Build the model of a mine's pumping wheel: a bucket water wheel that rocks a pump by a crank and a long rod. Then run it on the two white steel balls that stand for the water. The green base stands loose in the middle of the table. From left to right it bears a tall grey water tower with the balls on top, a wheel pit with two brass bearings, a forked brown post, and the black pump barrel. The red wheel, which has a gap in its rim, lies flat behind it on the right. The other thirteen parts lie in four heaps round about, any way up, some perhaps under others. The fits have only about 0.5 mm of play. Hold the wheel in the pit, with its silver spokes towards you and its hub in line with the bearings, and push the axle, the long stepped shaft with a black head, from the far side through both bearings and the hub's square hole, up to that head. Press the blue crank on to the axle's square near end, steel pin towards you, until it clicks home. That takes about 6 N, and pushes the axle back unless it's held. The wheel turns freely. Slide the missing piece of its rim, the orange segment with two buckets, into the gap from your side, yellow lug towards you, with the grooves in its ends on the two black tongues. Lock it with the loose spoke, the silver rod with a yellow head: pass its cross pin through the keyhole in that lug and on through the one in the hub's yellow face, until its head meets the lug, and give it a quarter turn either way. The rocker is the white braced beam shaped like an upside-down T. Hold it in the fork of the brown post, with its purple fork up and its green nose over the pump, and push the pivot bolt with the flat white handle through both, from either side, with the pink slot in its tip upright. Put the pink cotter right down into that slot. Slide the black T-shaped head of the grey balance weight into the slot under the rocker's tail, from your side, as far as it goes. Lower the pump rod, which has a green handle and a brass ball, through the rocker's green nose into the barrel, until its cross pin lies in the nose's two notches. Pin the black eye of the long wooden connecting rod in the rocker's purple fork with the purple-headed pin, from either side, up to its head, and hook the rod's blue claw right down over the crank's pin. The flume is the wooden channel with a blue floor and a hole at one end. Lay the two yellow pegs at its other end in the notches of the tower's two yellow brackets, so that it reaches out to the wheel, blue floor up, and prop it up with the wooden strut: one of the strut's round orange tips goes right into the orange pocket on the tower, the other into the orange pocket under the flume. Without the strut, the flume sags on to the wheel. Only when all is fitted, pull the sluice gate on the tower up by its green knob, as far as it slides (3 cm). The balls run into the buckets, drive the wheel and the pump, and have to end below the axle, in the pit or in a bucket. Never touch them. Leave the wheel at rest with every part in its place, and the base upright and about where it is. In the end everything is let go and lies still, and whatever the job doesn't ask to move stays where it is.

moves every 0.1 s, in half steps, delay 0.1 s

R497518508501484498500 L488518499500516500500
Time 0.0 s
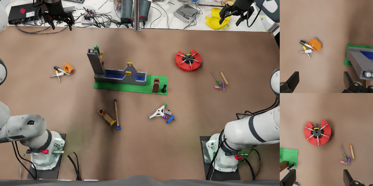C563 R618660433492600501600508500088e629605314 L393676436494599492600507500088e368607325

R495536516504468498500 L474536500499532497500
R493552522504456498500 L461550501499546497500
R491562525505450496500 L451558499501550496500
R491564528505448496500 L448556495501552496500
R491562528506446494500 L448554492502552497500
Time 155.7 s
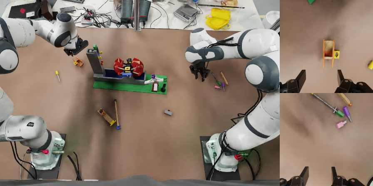C563 R606747400531589466561454435046e616613332 L387742449483598515435501424066e367616343

R530502505520538466500 L472556498503506507500
R531500504522536467500 L482532498504504505500
R531500504523536465500 L488512497504502505500
R531502504525536466500 L489496498506502506500
R529502503526536467500 L488494499506502506500
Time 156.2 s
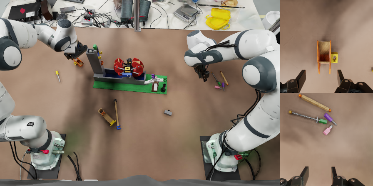C563 R612747401543585470533454417046e614613333 L385751449484598514434500425066e366619347

R529502503526536467500 L489494498506502506500
R531502501528534468500 L491494496
R531502501528534468500 L493496493
R531502501531532468500 L494496491
R531502501531532468500 L495496489
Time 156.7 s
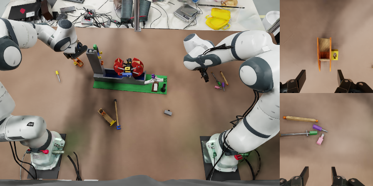C563 R617747402553580474504467406046e612614333 L384751450482597516433500426066e366619347

R529502503533532469500 L498496489
R529502503534532470500 L498494492
R532502502533530472500 L499494494
R533504500533528472500 L499494497
R531510497523520479500
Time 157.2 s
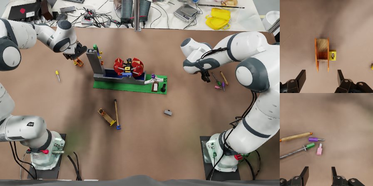C563 R623748403563574478480489403046e610615334 L383751449481597517433500426066e366618346

R527514496515512488500
R522516495507506493500
R521516497505504496500 L502504501
R517516499 L502504501
R514518500
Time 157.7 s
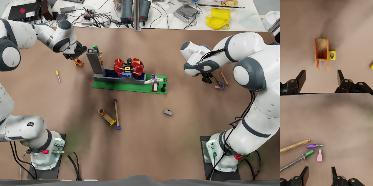C563 R627750402568570478472498404046e609616336 L383750449481597517433500426066e366618346

R514518500506500499500
R512516501
R507512500
R503510502
R501508503
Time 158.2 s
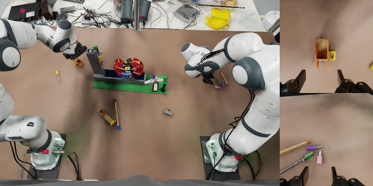C563 R629751401568570478471499404046e608617336 L383750449481597517433500426066e366618346

R501506503
R501506503
R501506503
hold
hold
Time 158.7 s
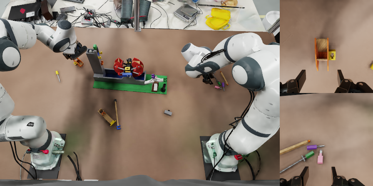C563 R630752401568570479471500404046e608617336 L383750449481597517433500426066e366618346

hold
hold
hold
hold
hold
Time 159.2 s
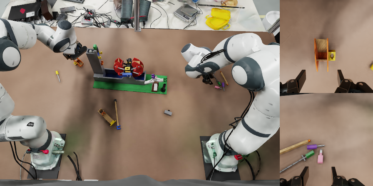C563 R629752401568570480471500404046e608617336 L383751449481597516433499426066e366618346

hold
L501498503
R508506498 L498512506
R516514498 L494526508
R523522498500502500500 L492540512
R527528496 L492548516
R528530497500504500500 L492550519
R527530499 L494548520504500501500
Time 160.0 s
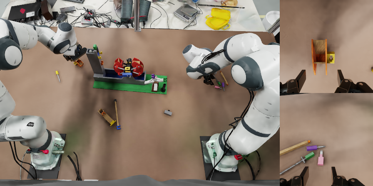C563 R632755401568570480471500404046e608618337 L382756449481597516433499425066e366620349

R527530499499504502500 L495542518
R527530499 L496538517
R528528497 L498524513
R527528496 L498512513
R526526493e491510511 L499502512
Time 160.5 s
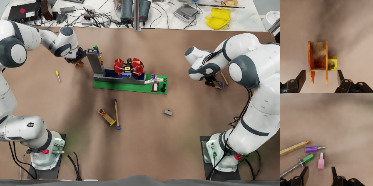C563 R637760401568570479470500405046e608619340 L381763450481597516434499425066e366624353

R523526494e489510509 L501496510
R522524493 L500496507
R515522491 L500496507
R509516494 L499498504
R509514494
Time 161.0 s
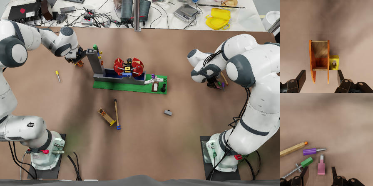C563 R641764400567571478469501405046e607621342 L381763451481597517433500425066e366625354

R511512495
R509510497
R511512495
R512514496e486508503
R511512495e484508502
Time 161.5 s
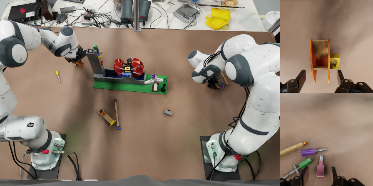C563 R643766399567571478469500405046e606622342 L381763452481597518433500426066e366625354

R508510496
R501506496
R496504495
R496504495
R498504496
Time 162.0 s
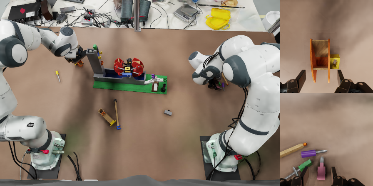C563 R644767399568570479470501405046e605622342 L381763452481597518433500425066e366625354

R498504496
R498504496
R496502495
R497502498
hold
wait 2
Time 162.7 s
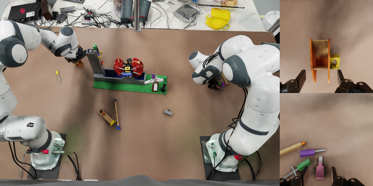C563 R644767398567571478469500405046e605623343 L381763452481597518433500425066e366625354

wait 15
R499502502
R498502503
R498502503
R498502503
hold
hold
hold
R500500500500502500460 L500500500500500500460
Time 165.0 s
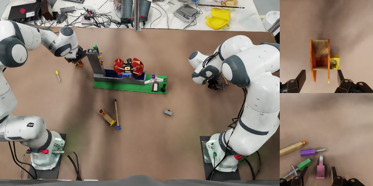C563 R644767399567571478469500405046e604623343 L381763452481597518433500425066e366625354

R498500499500502500460 L500500500500500500460
R500500500500500500460 L500500500500500500460
R500500500500500500472 L500500500500500500460
R501500498500500500486 L500500500500500500467
R501500498500500500486 L500500500500500500468
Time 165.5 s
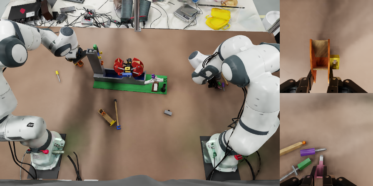C563 R644768399567571478469500405015e604623343 L381763452481597518433500426033e366625354

R501500498500500500486 L500500500500500500468
L500500500500500500468
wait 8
R501486498 L500486500
R501472498 L500472500
R501452498 L500450500
R501430498 L500430500
R496402499 L502402497
R488382499502498504490 L502386489
